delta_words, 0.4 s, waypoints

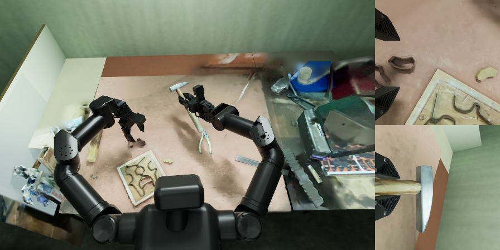R -51 973 839, -56 37 74, 81 8 58, 26. L -302 1071 639, 19 98 -11, -49 0 -87, 74. Camera 1155, -2 83 55, 100 2 0

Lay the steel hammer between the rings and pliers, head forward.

R left 39 down 39 near 30 tipnear 10 cw 14 tipright 2 close 26 L open 1
